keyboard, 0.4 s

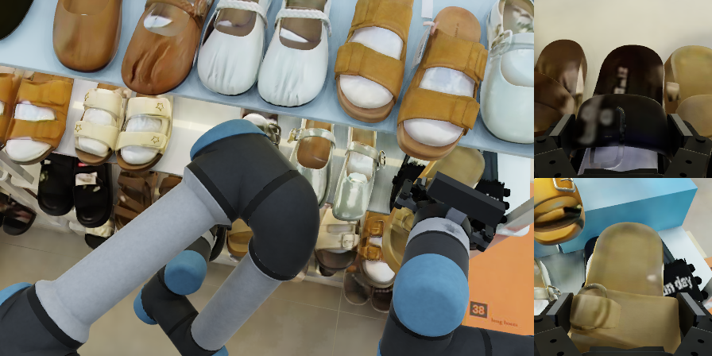R 276 753 260, 36 68 64, 87 0 -49, 73. L -143 1184 390, 5 69 73, 100 1 -8, 66. Camera 1300, 0 93 36, 100 0 0

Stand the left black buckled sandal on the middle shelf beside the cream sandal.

R> x39 L> a4 r56 w1 i8 q15 l5 x39
